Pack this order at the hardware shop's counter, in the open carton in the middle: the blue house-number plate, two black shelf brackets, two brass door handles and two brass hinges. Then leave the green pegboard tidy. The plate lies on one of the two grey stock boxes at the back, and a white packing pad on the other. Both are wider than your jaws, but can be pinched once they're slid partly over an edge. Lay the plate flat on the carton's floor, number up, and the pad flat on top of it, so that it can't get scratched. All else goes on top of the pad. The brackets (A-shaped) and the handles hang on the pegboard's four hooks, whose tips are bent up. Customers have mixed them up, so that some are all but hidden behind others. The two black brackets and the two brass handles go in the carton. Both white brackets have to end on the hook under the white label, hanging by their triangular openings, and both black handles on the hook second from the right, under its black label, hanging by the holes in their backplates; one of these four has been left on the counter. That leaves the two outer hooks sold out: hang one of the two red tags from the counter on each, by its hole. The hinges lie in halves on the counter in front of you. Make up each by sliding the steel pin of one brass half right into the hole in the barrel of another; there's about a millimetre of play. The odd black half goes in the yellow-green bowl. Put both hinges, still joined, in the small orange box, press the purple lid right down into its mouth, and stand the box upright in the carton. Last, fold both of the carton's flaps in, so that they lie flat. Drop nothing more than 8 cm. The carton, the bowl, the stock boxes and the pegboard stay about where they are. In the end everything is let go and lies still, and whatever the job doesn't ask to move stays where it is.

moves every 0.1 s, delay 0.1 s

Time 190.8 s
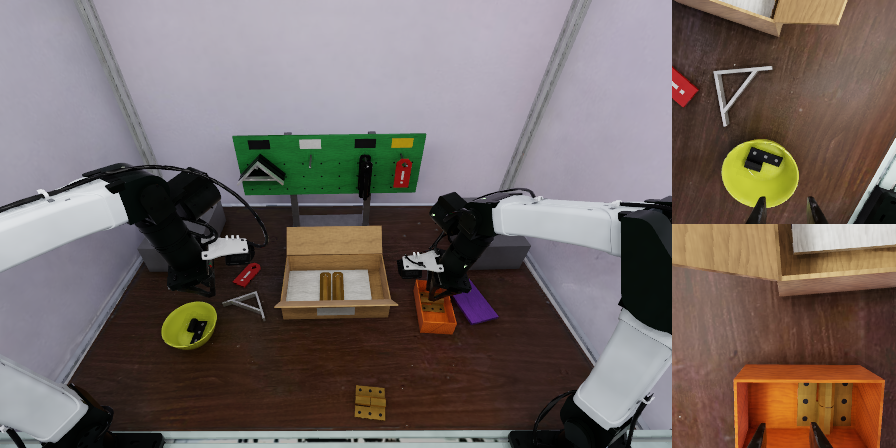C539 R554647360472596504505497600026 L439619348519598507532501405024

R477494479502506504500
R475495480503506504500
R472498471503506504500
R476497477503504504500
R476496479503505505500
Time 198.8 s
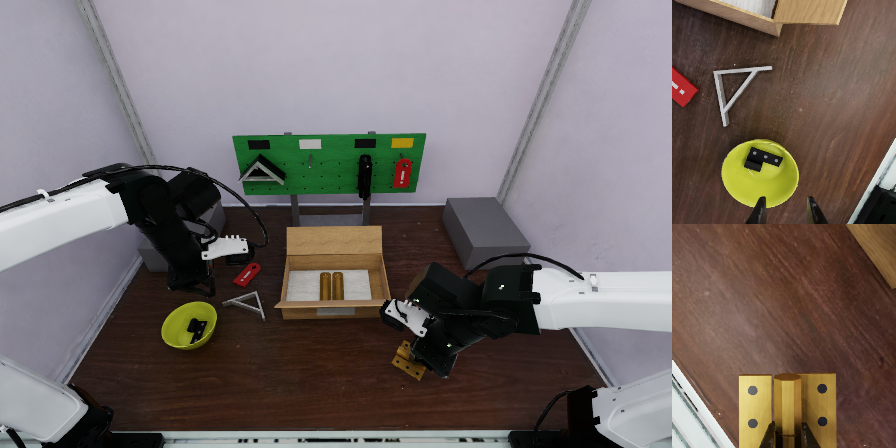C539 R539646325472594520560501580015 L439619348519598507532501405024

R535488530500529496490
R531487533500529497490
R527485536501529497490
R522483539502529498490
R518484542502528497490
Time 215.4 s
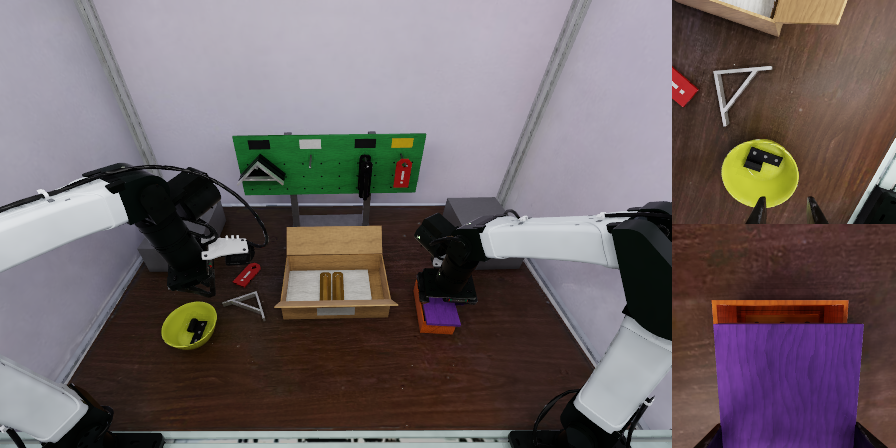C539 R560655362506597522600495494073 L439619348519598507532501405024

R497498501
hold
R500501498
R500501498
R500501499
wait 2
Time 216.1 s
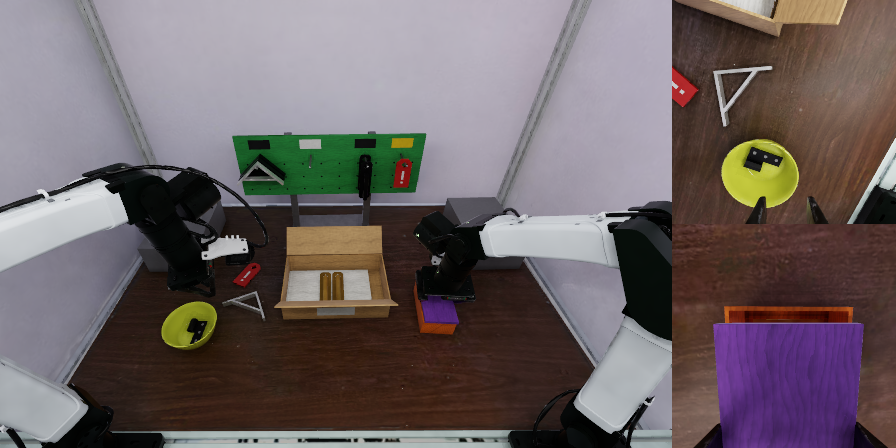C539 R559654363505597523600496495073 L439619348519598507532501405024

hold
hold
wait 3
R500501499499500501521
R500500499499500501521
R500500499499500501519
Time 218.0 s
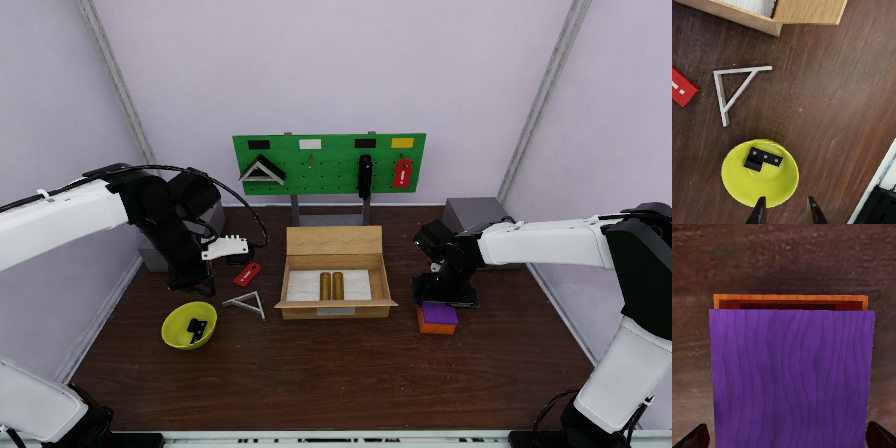C539 R559658362505597524600496495092 L439619348519598507532501405024

R502506504507502499500
R502502504506502499460
R503501503504502499460
R504502501503502499460
R503502501503501499460
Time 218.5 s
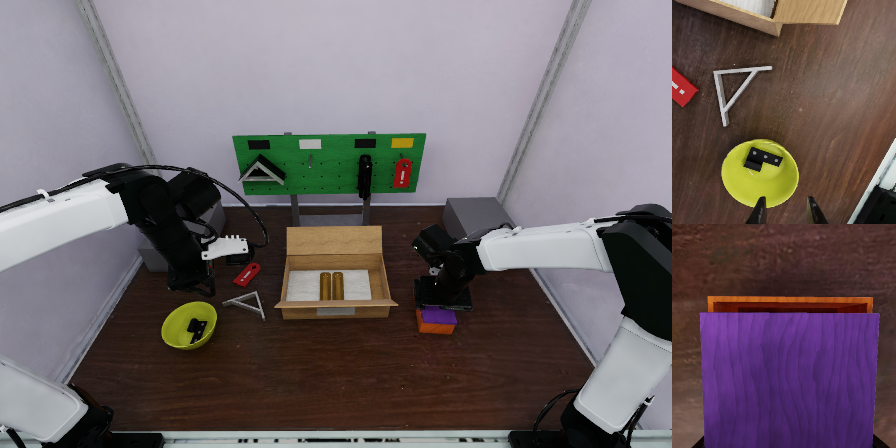C539 R559660362505596528600496494075 L439619348519598507532501405024

R503502501503501499460
R503502501503501499460
R503502501502501499521
R503503501501501499521
R503503501500501499520
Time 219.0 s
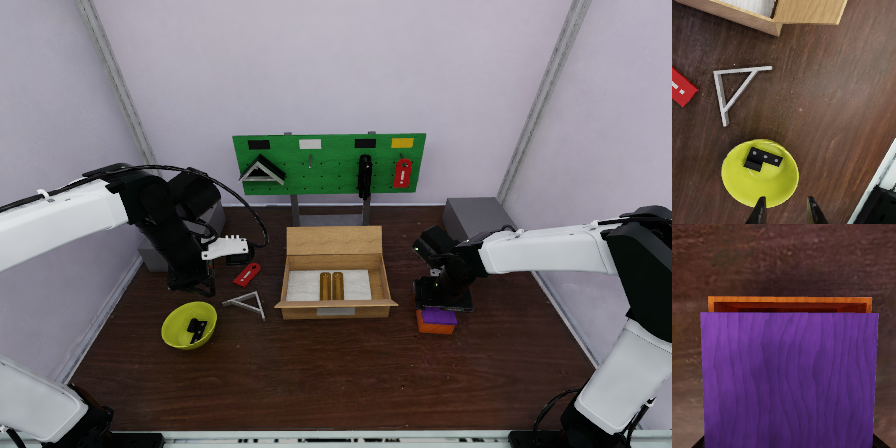C539 R559660362505595530600496494084 L439619348519598507532501405024

hold
hold
hold
hold
R497498484
R496496470
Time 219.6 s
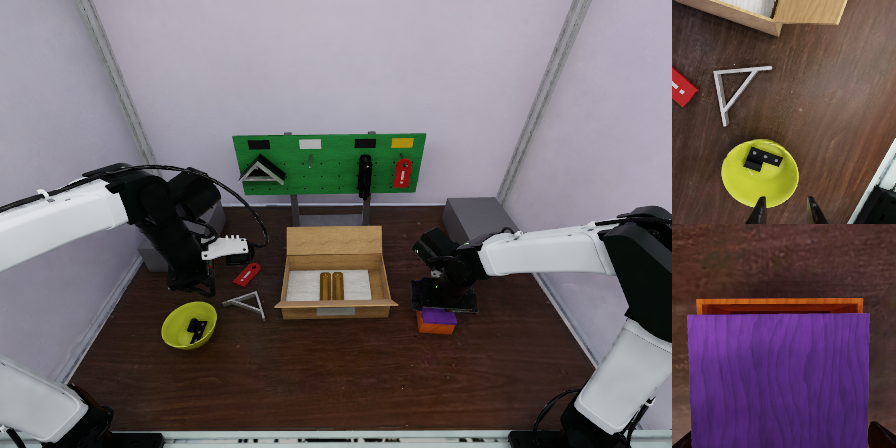C539 R560661363507595531600495493094 L439619348519598507532501405024

R497496470
R499493462
R501491464
R503493468
R503493469
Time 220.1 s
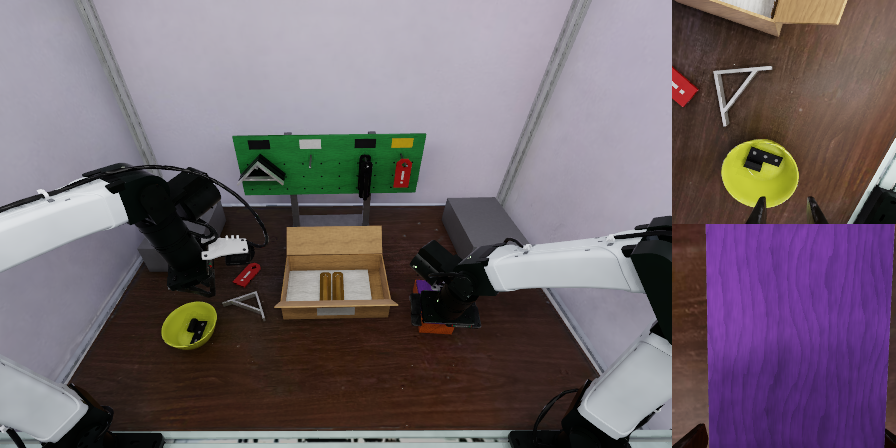C539 R557660352505595530600496495094 L439619348519598507532501405024

R505495473500503499500
R506496473500503499500
R506496475
R507496480
R508497487500502498460
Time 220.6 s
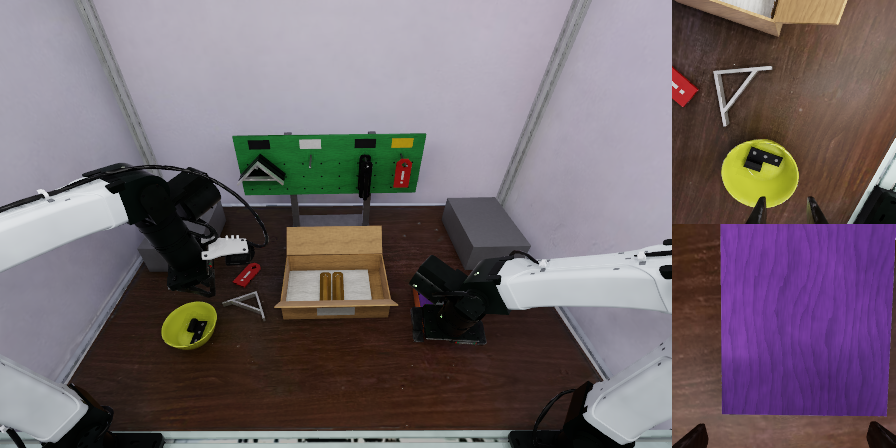C539 R556658343504595530600497495094 L439619348519598507532501405024

R508498491500502498460
R508499494500502498464
R507499495500501498489
R507499495500501498494
R507499495
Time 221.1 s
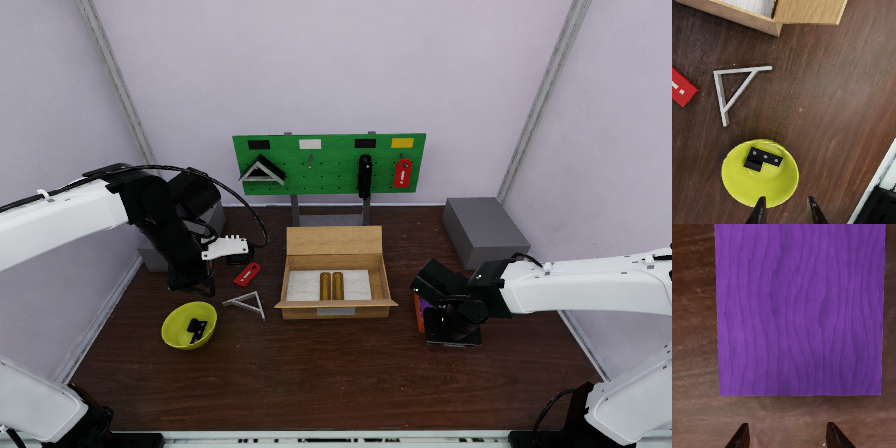C539 R556658341505595530600497493045 L439619348519598507532501405024

R506499495
R504499497
R502500502
R501503505
R501504508
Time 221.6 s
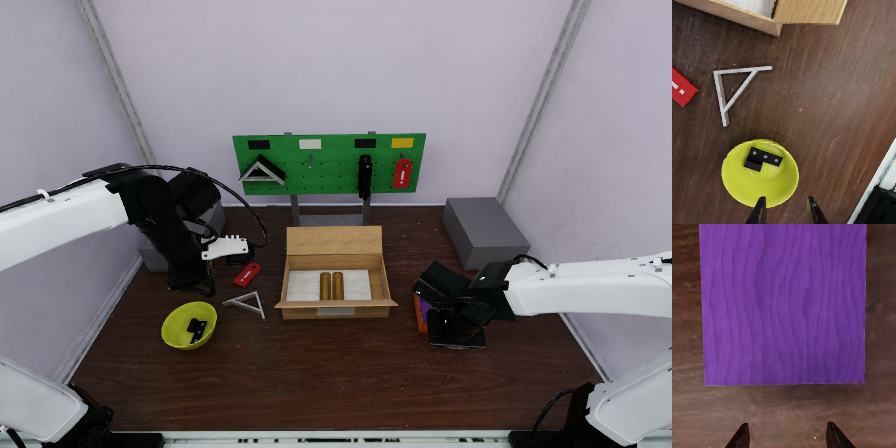C539 R557658340506595530600496493045 L439619348519598507532501405024

R500505510
R500506512
R499506511
R497505509
R496504508
R495503508
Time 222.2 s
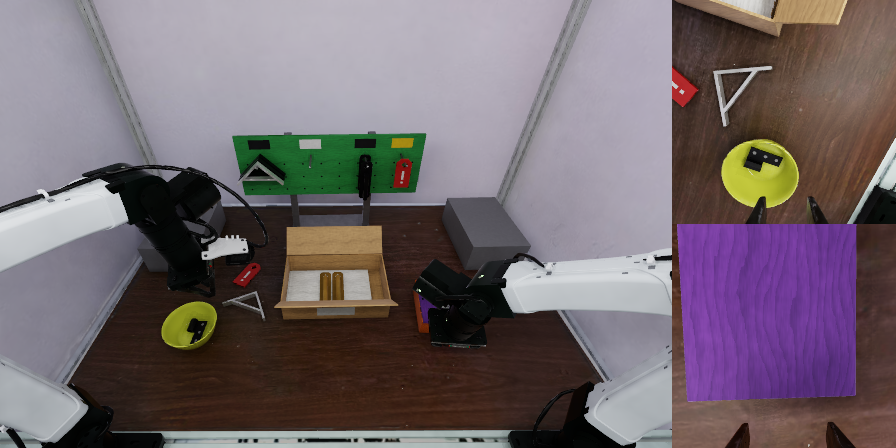C539 R559659341508595530599494492045 L439619348519598507532501405024

R496503508
R496502506
R495500505
R495498503
R496498502
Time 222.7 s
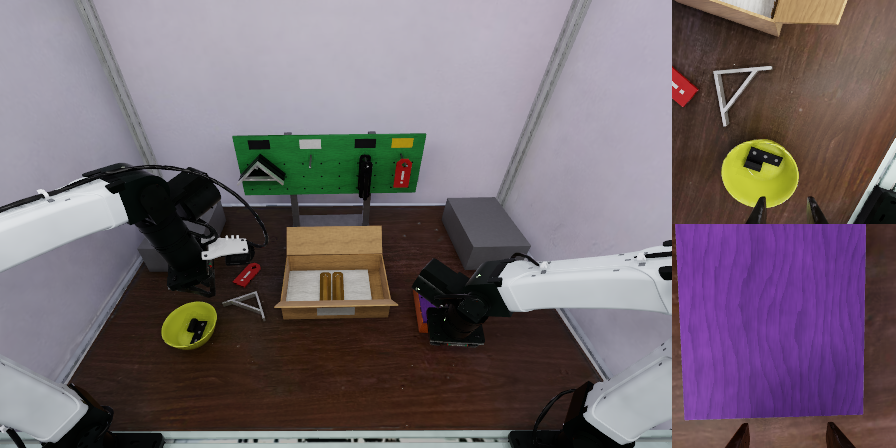C539 R559660342508595530600494493045 L439619348519598507532501405024

R497498501
R497498501
R497498501
R498498500
hold
hold
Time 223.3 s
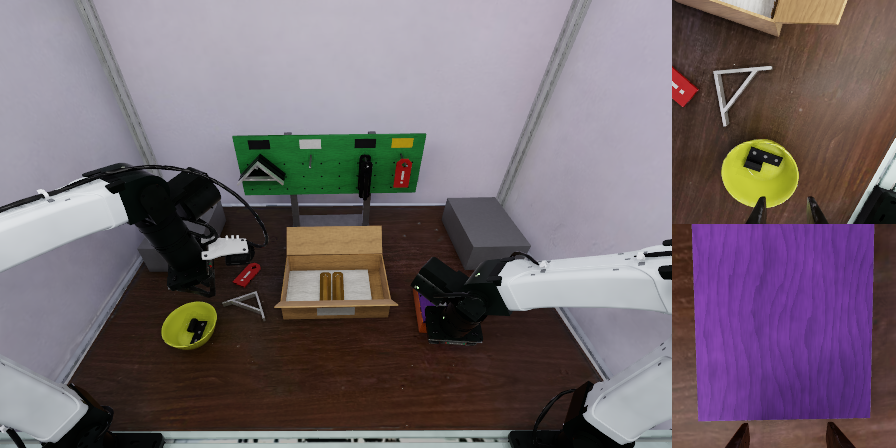C539 R558659343507595531600495493045 L439619348519598507532501405024

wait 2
R501500504
R501500508
R501500511
R500501511
R499501509
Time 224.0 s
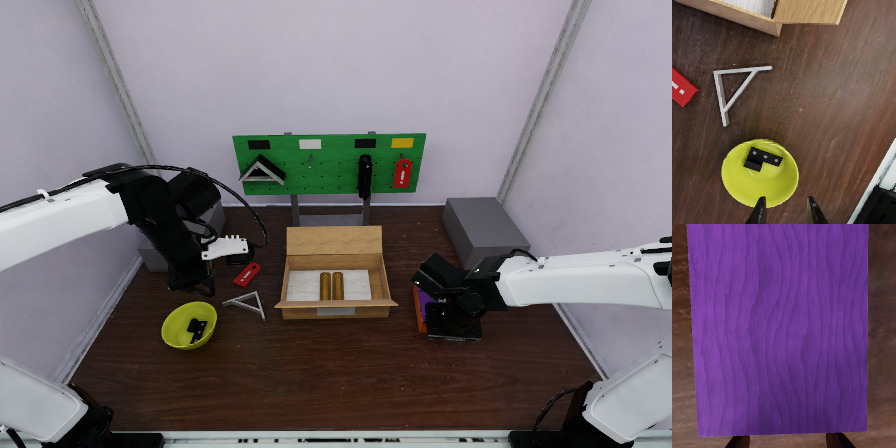C539 R558659345507595530600495492045 L439619348519598507532501405024

R498501509
R498500510
R498500510
R498500508
R497500505
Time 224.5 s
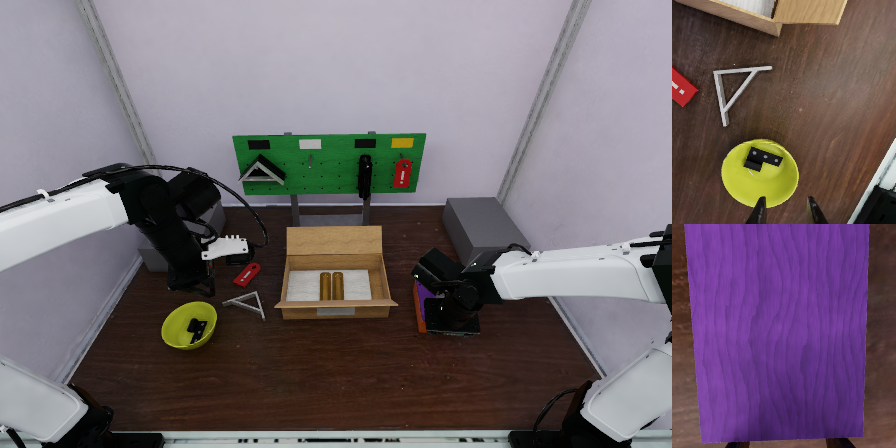C539 R558660348507595529600495492045 L439619348519598507532501405024

R498499505
R498499505
R498499505
R498499505
R498499505
R498499505
R498499505
R499499504
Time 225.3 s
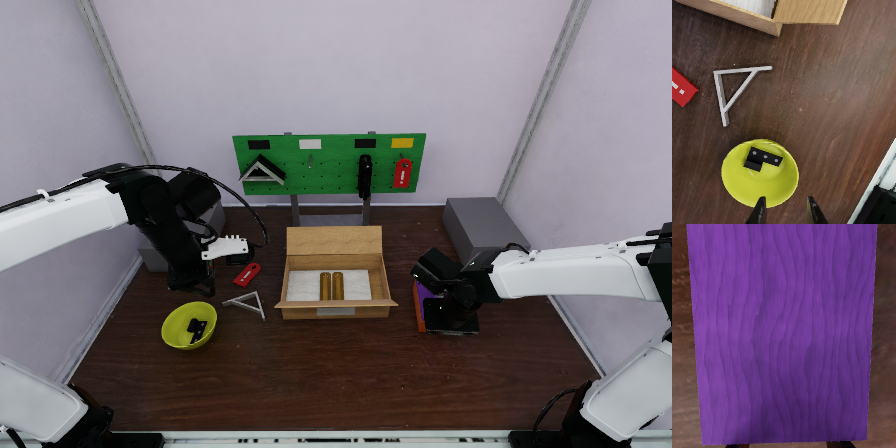C539 R558660348507596528600494493045 L439619348519598507532501405024

R499499504
R498499503
R499499503
R499499502
hold
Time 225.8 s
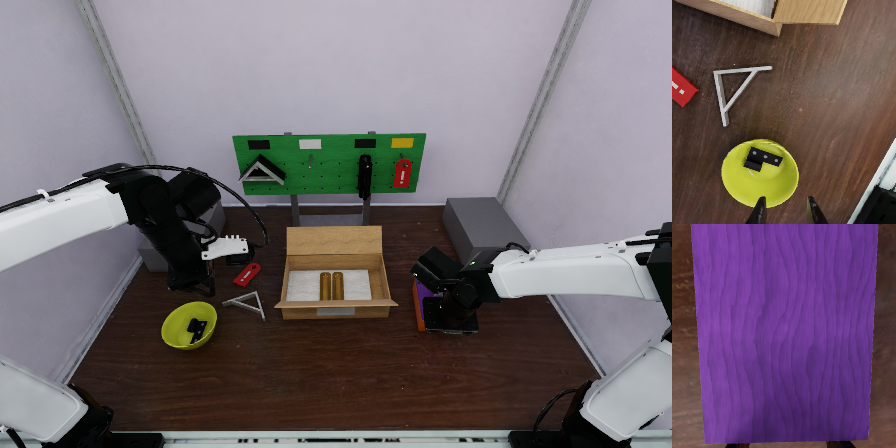C539 R558660349507595529600495493045 L439619348519598507532501405024

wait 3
R500492492
R499485485
R499464488
R501443492
R507454507
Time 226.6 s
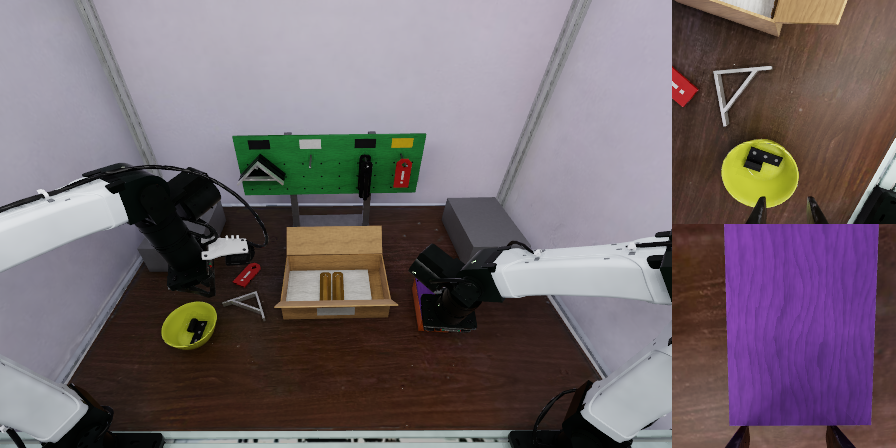C539 R555654350504594533600498494045 L439619348519598507532501405024

R514477515495501497500
R522504512492501493500
R521519509490499492500
R512520504490497494500
R507516504492496497500
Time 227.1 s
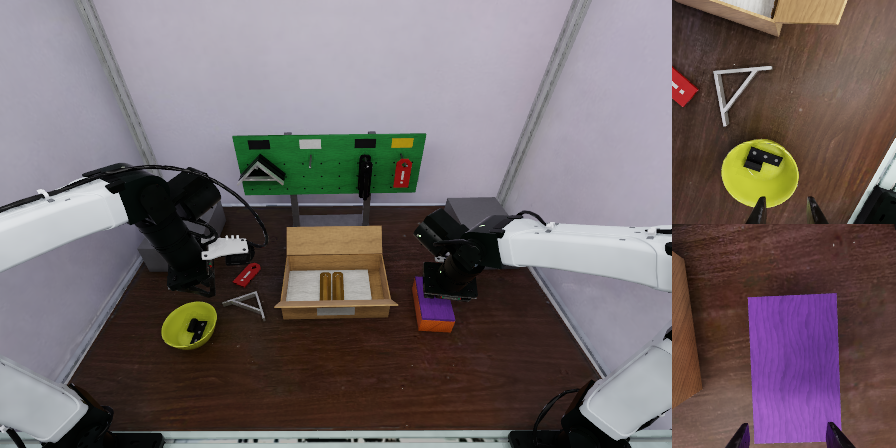C539 R557645361505593536599498490045 L439619348519598507532501405024

R503511502494497499500
R501510500494497500500
R499509498494497500500
R499510498494497501500
R500510497494498501500
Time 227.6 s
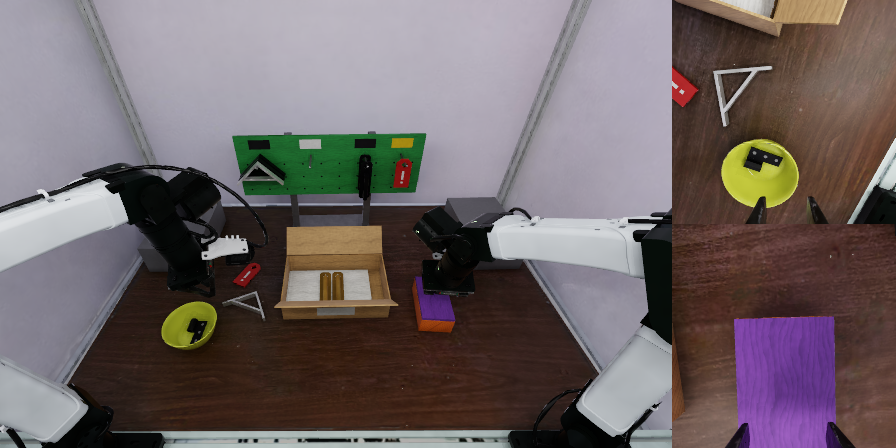C539 R559648365507593535599495491045 L439619348519598507532501405024

R500510497494498501500
R500510497494498501500
R499510496494498501500
R499508493494498501500
R499506491494498501500
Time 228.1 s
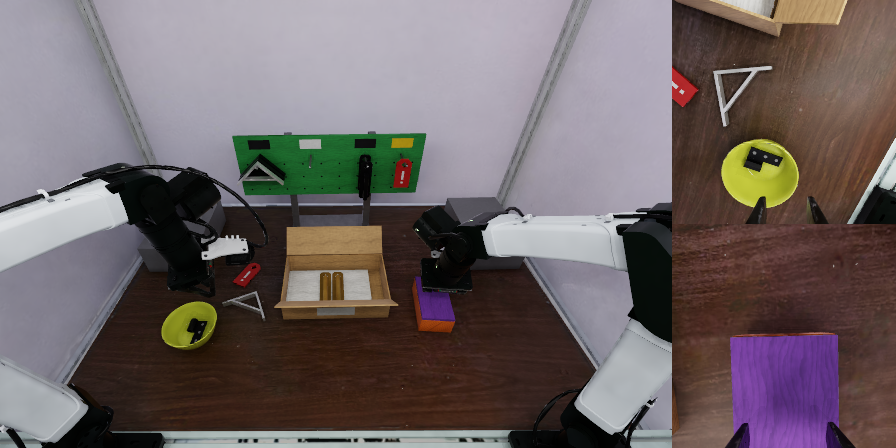C539 R559650369507594535600495492045 L439619348519598507532501405024

R499505490494498501500
R499505489494499501500
R500506489494499501500
R500506488494499501500
R500505489494499500500
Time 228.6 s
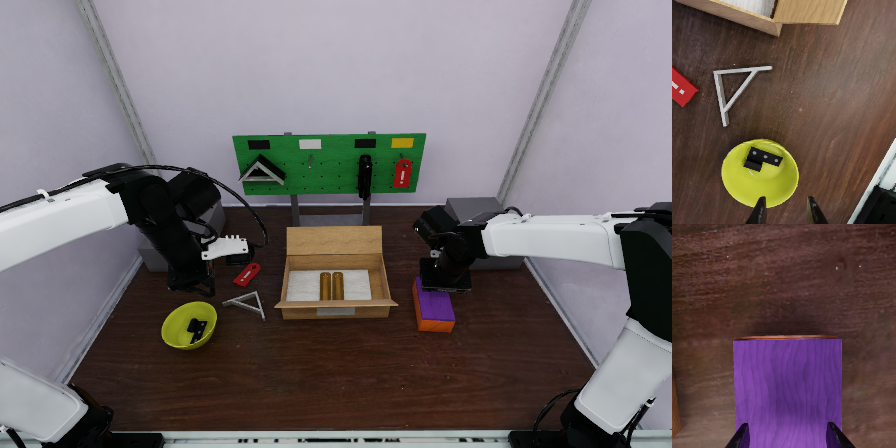C539 R558651369506594534600496492045 L439619348519598507532501405024

R502505490495499499500
R503504491496500499500
R502503494
R502501496
R502501498
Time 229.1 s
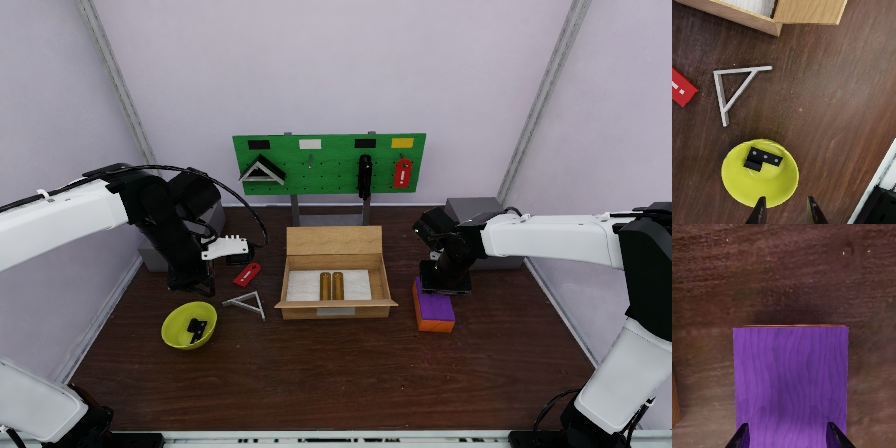C539 R558651367505595531600497493045 L439619348519598507532501405024

R501501498
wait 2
R501504499
R501508499
R501512498
R502516498
R500513500
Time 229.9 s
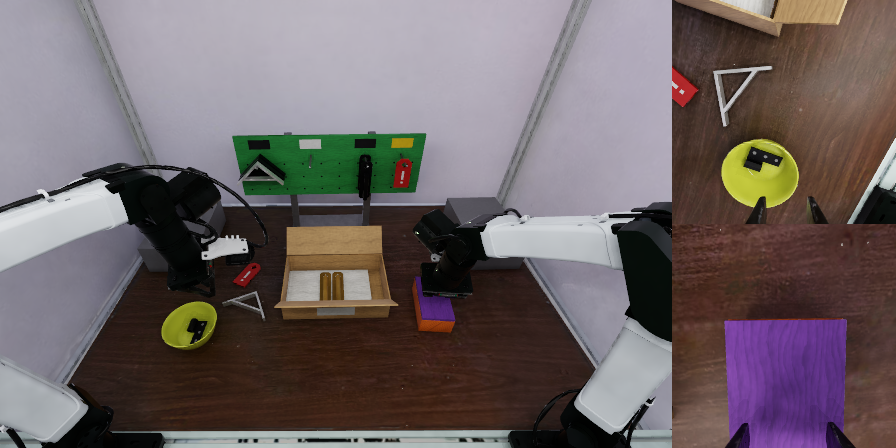C539 R559652366506595530600496493045 L439619348519598507532501405024

R499509501
R499493502
R499480502
R499481502501500500540
R498481503502500501540
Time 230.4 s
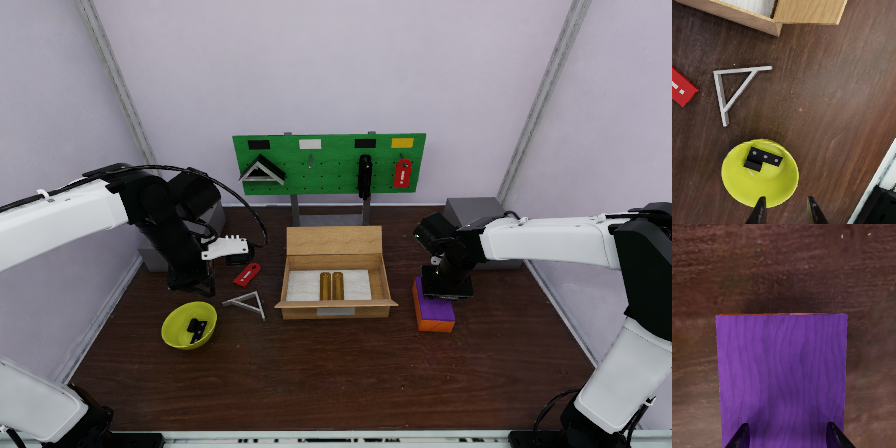C539 R559653365507596528600495493052 L439619348519598507532501405024

R498486504503500501535
R498488503503500501511
R498488504503500501507
R497488504503500501500
R497488505504500502500
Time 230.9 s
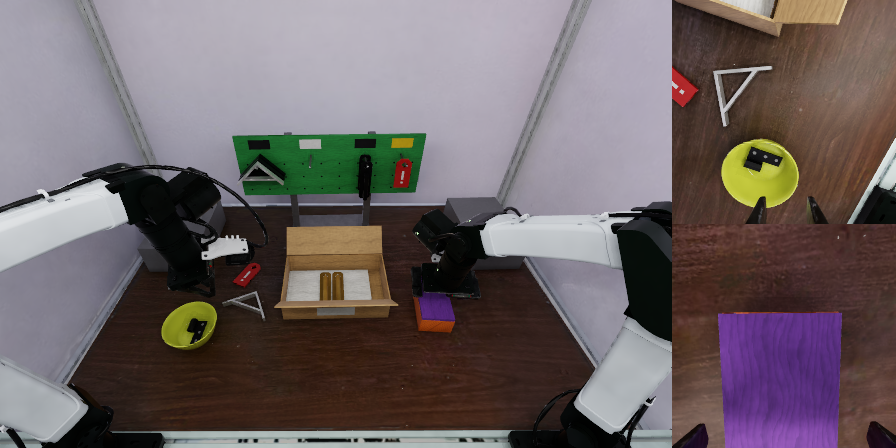C539 R559652365507596528600494493094 L439619348519598507532501405024

R497490504503500501500
R499503503
R499513502
R501520502
R502521500
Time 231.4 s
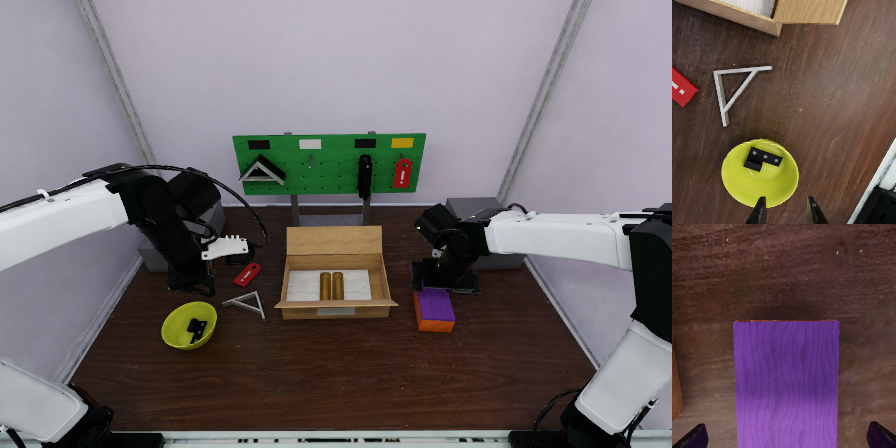C539 R558649366505595531600497493094 L439619348519598507532501405024

R503525499
R504528497498500498500
R504529497498500498500
R504530496497500497500
R503530497497500497500
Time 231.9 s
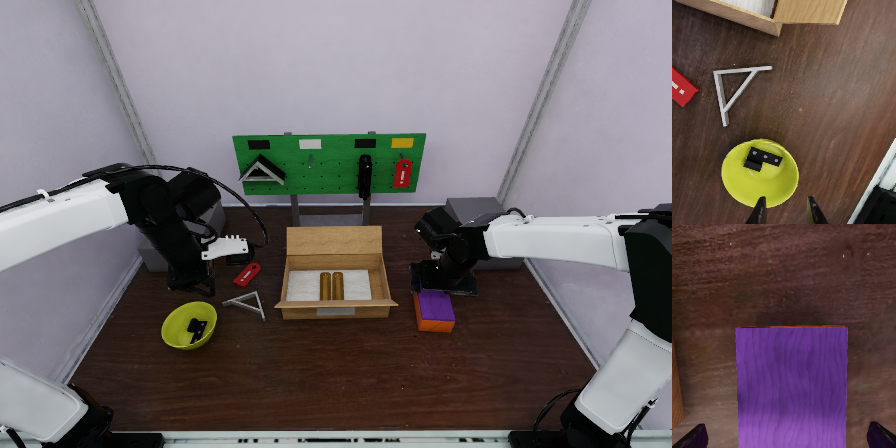C539 R558651367504594532600498493094 L439619348519598507532501405024

R503529497497500497500
R504527496497500497500
R505524496497500497500
R505521496497500498500
R505520495497500497500
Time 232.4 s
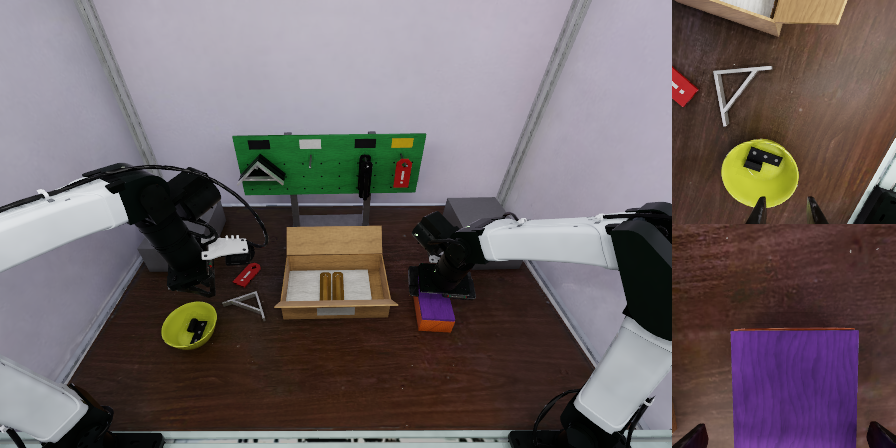C539 R558654368504594533600498493094 L439619348519598507532501405024

R505521494497500497500
R505521494497500497500
R505518494497500497500
R503510498
R501502501
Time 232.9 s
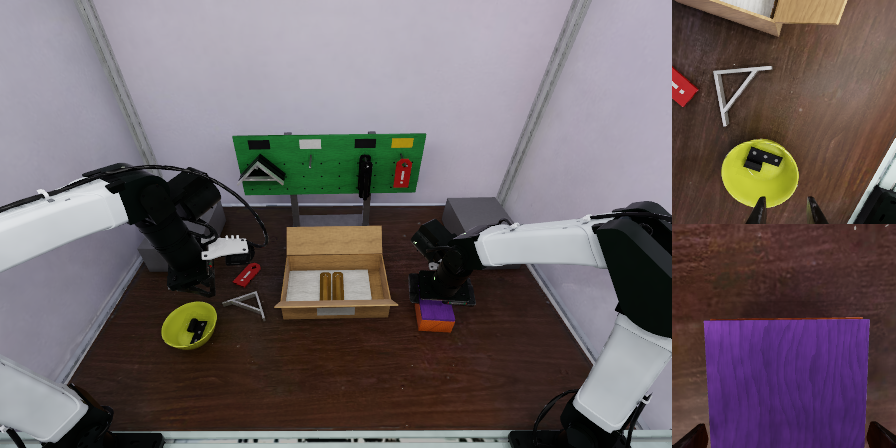C539 R559659366506595529600496493094 L439619348519598507532501405024

R500499502
hold
hold
hold
hold
R500499499500500500460
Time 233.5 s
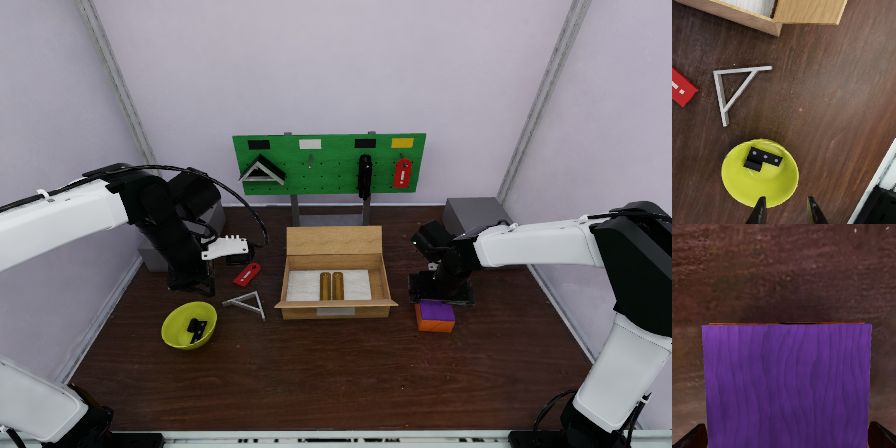C539 R559659367506595531600496493094 L439619348519598507532501405024

R500500499500500500460
R501500499500500500460
R501500499499500500460
R501499499499500500460
R501500499499500500460
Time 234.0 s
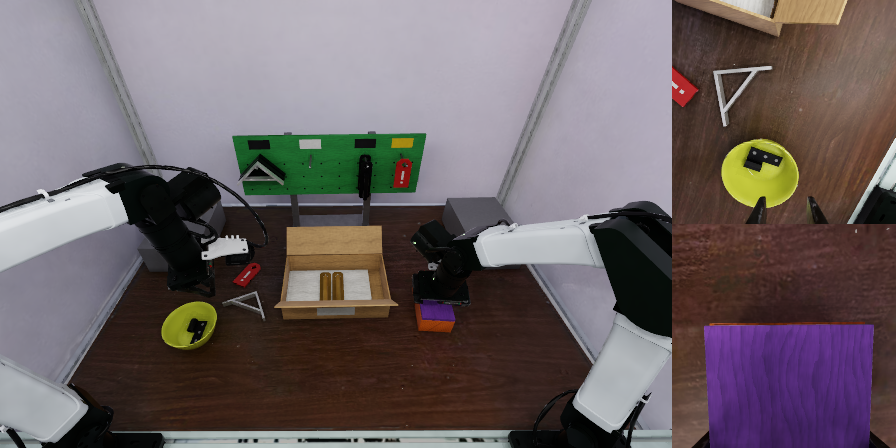C539 R559659367506595531600496493075 L439619348519598507532501405024

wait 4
R500475500
R500451500
R493431502
R483414508504499503490
R481426512507499505490
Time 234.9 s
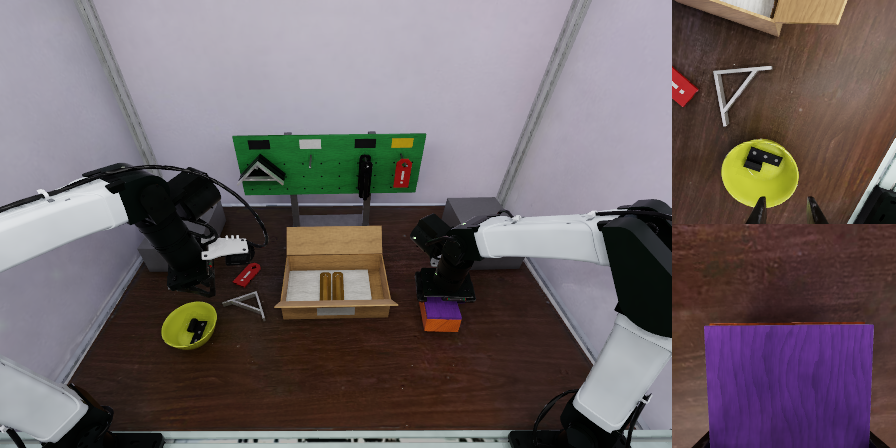C539 R560653365510596524599491493075 L439619348519598507532501405024

R479427510507499505490
R479429504505499504490
R469426506504499503490
R458426513506499504490
R452451514505499504490
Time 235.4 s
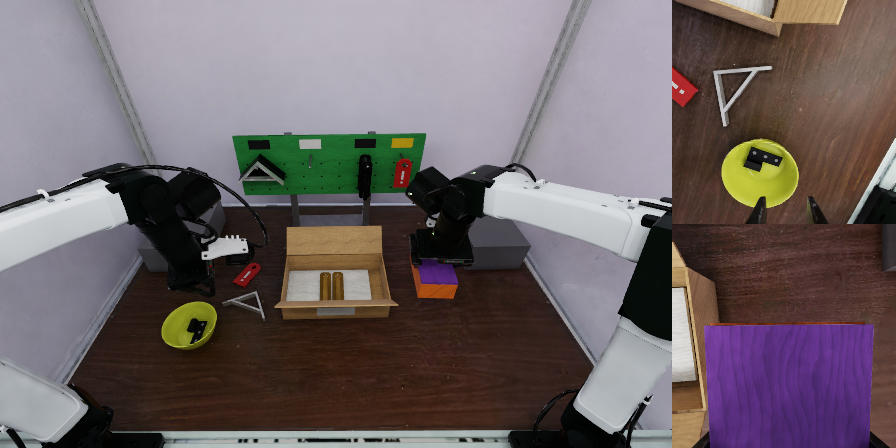C539 R551627369505595530600496496075 L439619348519598507532501405024

R454474512503499502490
R458487510502500501490
R458493512504500502490
R455492516507500504490
R453493517509500505490
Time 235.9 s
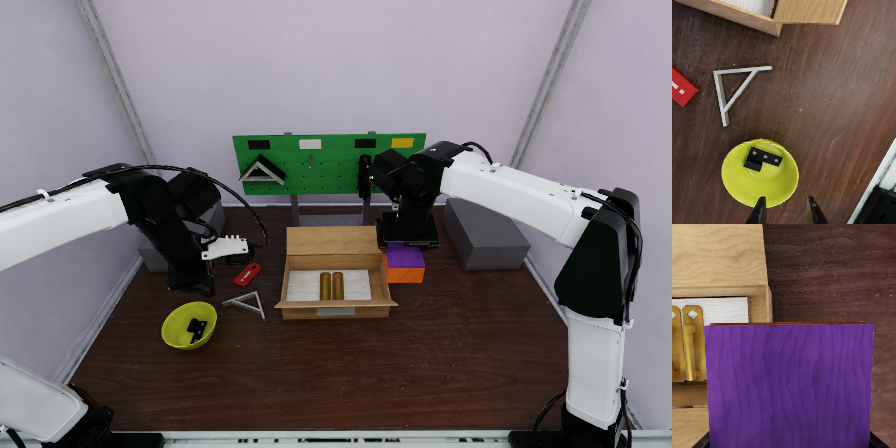C539 R534623373504596528600496501075 L439619348519598507532501405024

R454498519508500505490
R457505519508500504490
R462508517507500504490
R471500515508501504490
R478497515508502505490
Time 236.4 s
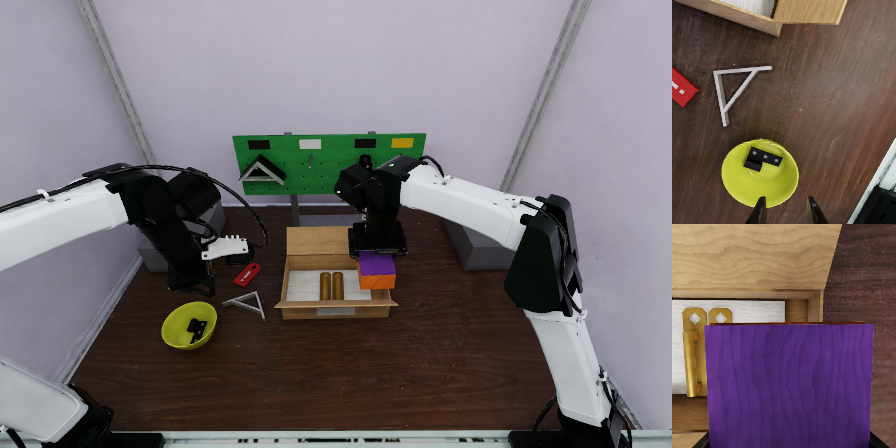C539 R522632375505596527600494504075 L439619348519598507532501405024

R483494514508502505490
R486494514508502505490
R487497513507502504490
R488499512507502504490
R489499511507502503490
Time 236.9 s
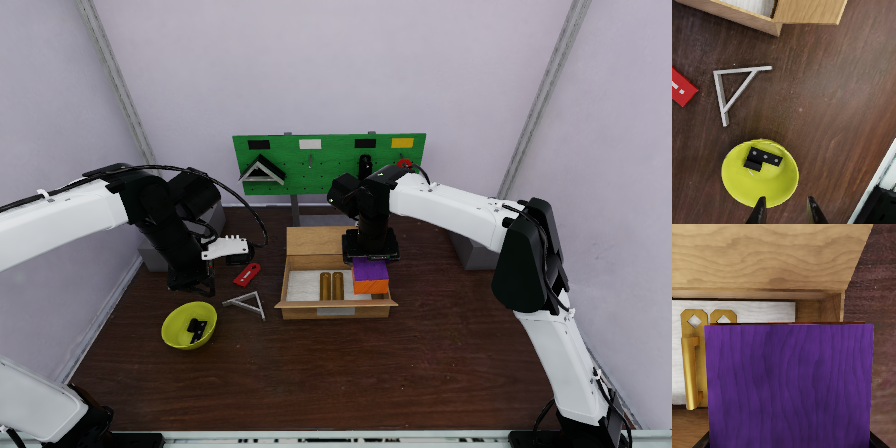C539 R519637376505596526600493504075 L439619348519598507532501405024

R490499510506502503490
R491499509506501503490
R491501509505501503490
R491500508505501502490
R491496508506501503490
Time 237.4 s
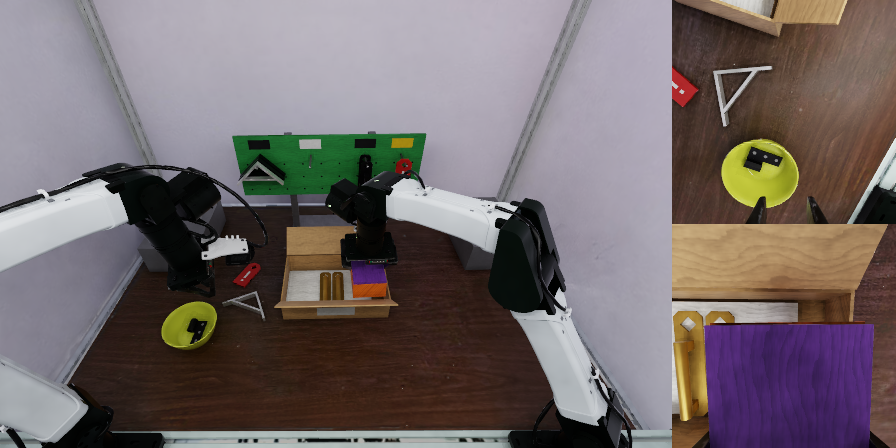C539 R518641377506597525600493504075 L439619348519598507532501405024

R491494508506501503490
R491491508506501504490
R491489508506501504490
R491489508506501504490
R492489508506501503490
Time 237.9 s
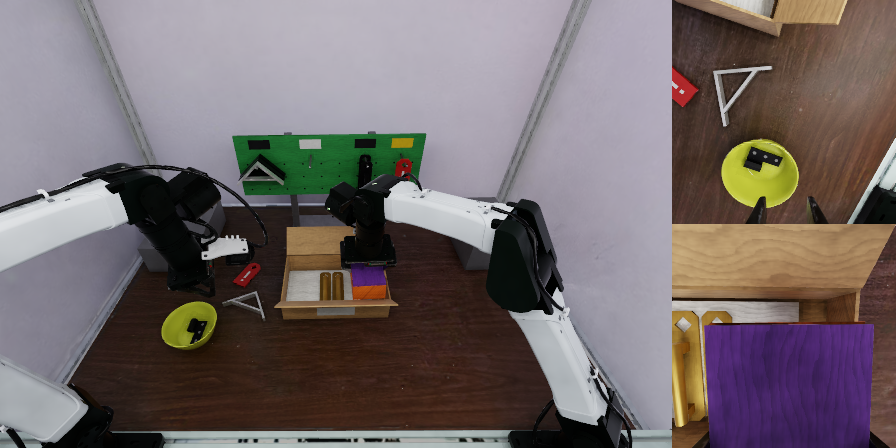C539 R518643377506597525600492504075 L439619348519598507532501405024

R492489507506501503490
R493489506505501503490
R494490505504501503490
R496491504503501502490
R498491503502500502490
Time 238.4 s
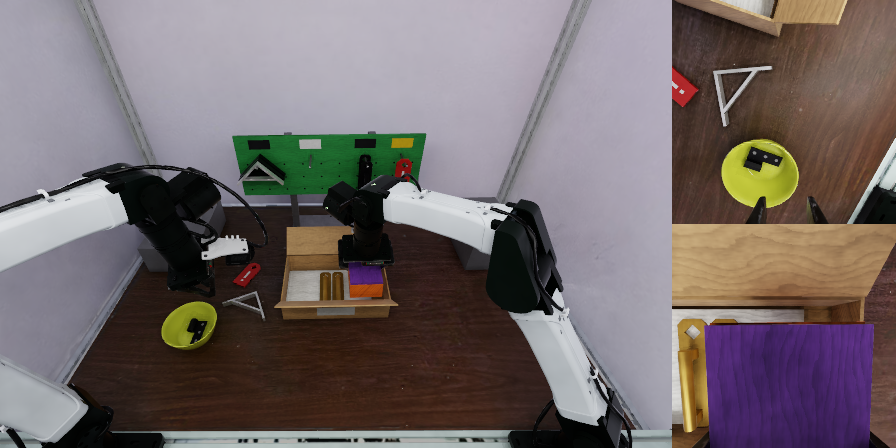C539 R516642378505596528600494503075 L439619348519598507532501405024

R498492503
R499495501
R500496500
R501498499
R501498499
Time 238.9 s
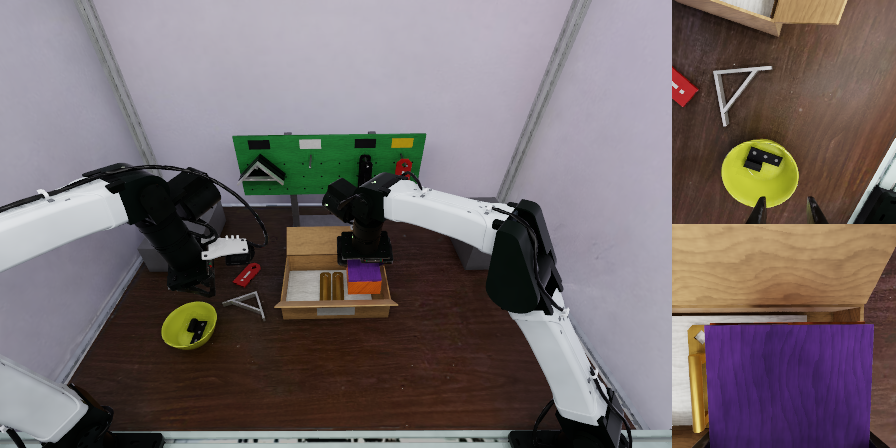C539 R516641379504595530600495502075 L439619348519598507532501405024

R501498499
R501498499
R501498499
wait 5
R500510500
R499520500501499500490
R499521500
R499524500
R497521502
R496520503
R497517502
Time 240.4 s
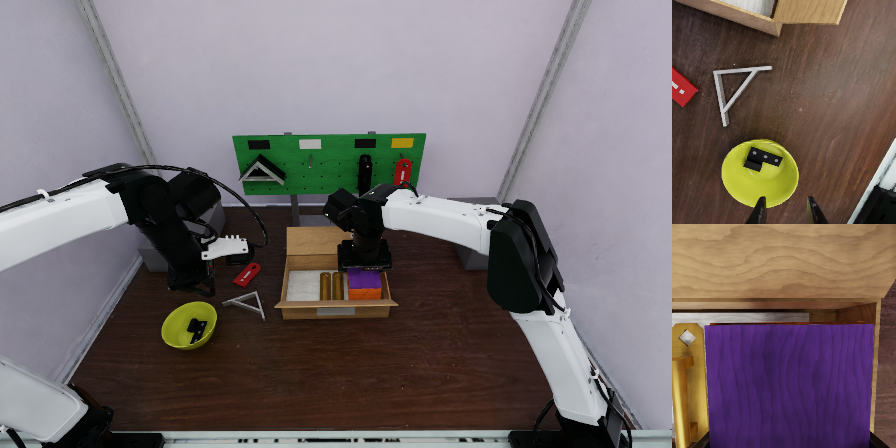C539 R516647379505595530600494503074 L439619348519598507532501405024

R498515502
R498514501
R499516501
R500518499
R500518499
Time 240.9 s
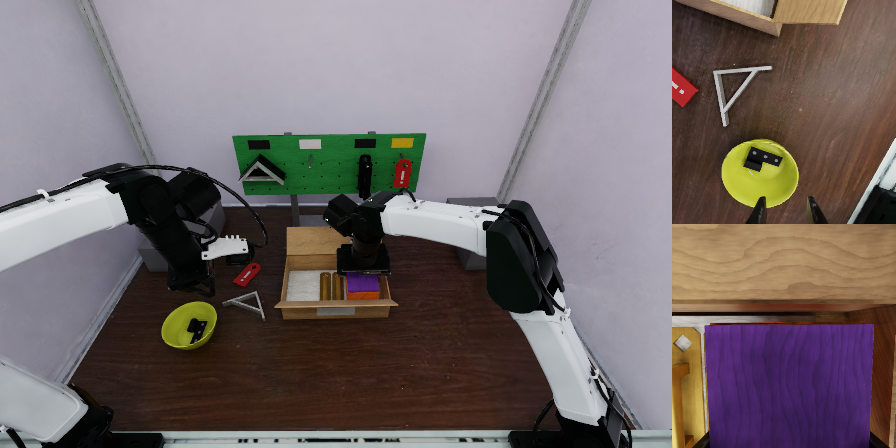C539 R515650379503595531600496503074 L439619348519598507532501405024

R500519500
R500516500
R500514499
R501512499
R501512499
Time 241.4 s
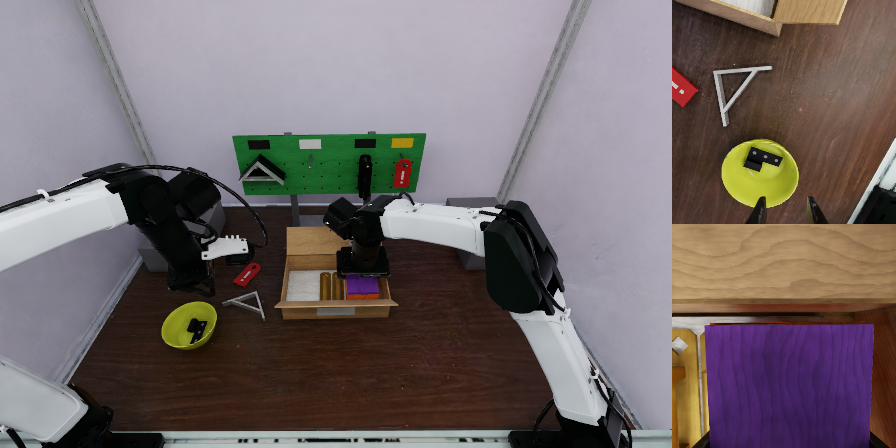C539 R515652380503595531600496503074 L439619348519598507532501405024

R502511498
R501511498
R501510498
R501507499
R500505500
